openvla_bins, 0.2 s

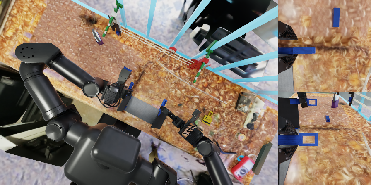R 157 105 890, -61 -54 59, 54 27 80, 22. L -70 -20 882, 24 -10 97, 87 46 -17, 29. Camera 996, 0 2 -100

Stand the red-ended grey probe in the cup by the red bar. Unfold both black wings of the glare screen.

130 129 127 130 123 128 39 120 124 132 128 128 128 74
